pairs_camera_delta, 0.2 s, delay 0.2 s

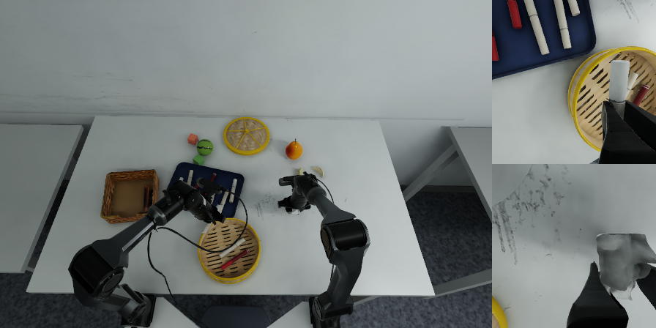R 185 172 1082, -2 51 86, 99 -13 10, 44. L -113 175 934, 22 44 87, 87 31 -38, 14. Camera 1045, 2 -54 -84

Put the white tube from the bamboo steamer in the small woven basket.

R: position x=-11 y=-40 z=-2 rotation rx=+13.0 ry=-1.7 rz=+4.2 grip=-44 | L: position x=-19 y=-50 z=-13 rotation rx=-1.7 ry=-1.3 rz=-12.5 grip=-14
